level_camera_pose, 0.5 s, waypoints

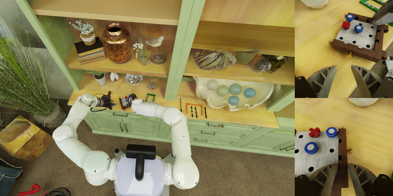R -109 1179 711, -19 78 60, 95 1 30, 15. L -277 1166 692, 53 74 41, 62 -1 -79, 24. Camera 1222, 1 84 54, 100 -1 0
R473795428481578560595501530015 L431791423553574541562499421024

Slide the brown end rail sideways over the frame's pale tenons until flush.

R479795431465578552584500555000 L424791425541574553579499439024
